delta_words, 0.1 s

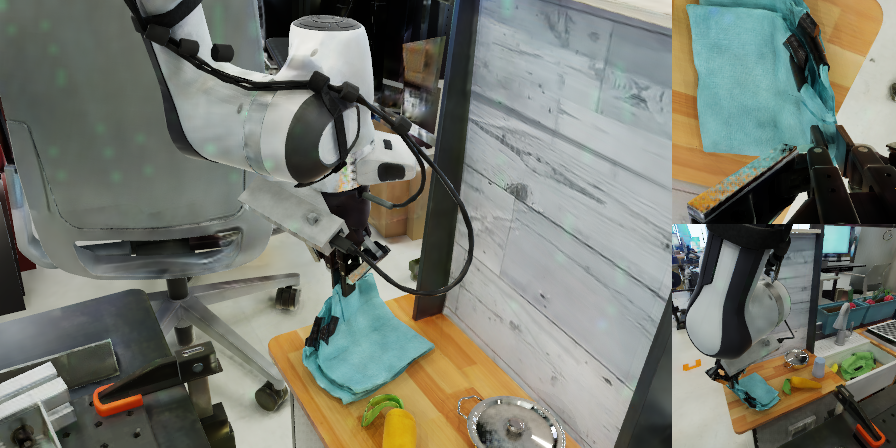R 10 512 695, 5 99 9, -73 -3 68, 9. Camera 590, 0 52 85, 100 0 0

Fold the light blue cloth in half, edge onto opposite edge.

R right 19 up 23 near 25 tipaway 6 ccw 1 tipleft 7 close 9
